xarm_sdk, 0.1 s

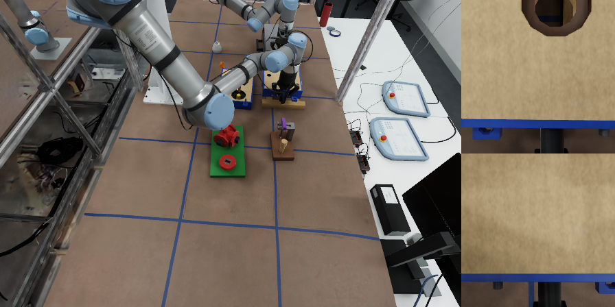R 632 -185 137, 0 0 -100, 100 -1 0, 22. L 636 176 135, -1 0 -100, -100 1 1, 22. Camera 421 -1147 986, -3 58 -82, 100 6 1
right.set_servo_cartesian([632.1, -184.6, 136.7, 179.9, 0.3, 89.5])
right.set_gripper_position(214)
left.set_servo_cartesian([636.3, 175.9, 135.5, 179.7, -0.1, -90.5])
left.set_gripper_position(215)

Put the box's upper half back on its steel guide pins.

right.set_servo_cartesian([606.3, -183.1, 138.8, 179.9, 0.2, 89.2])
right.set_gripper_position(1)
left.set_servo_cartesian([613.3, 177.3, 138.4, 179.7, -0.1, -90.9])
left.set_gripper_position(1)
